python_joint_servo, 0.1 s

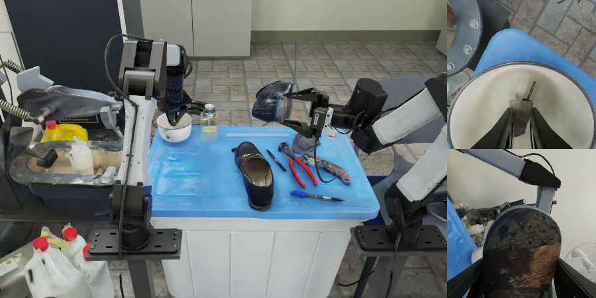R joints 26 73 19 64 -58 -67, 207 -52 245, 11 99 10, 23 -12 97, 64. L joints -8 129 107 -59 -7 -38, 473 260 61, 18 10 -98, 50 -87 1, 19. Camera -613 120 702, 82 -2 -57, -2 -100 0
right.servo_j([0.451, 1.277, 0.340, 1.124, -1.009, -1.170])
right.gripper.move(0.064)
left.servo_j([-0.148, 2.243, 1.869, -1.029, -0.125, -0.660])
left.gripper.move(0.019)

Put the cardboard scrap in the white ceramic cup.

right.servo_j([0.606, 1.330, 0.363, 1.140, -0.989, -1.164])
right.gripper.move(0.024)
left.servo_j([-0.148, 2.271, 1.829, -0.986, -0.129, -0.660])
left.gripper.move(0.033)
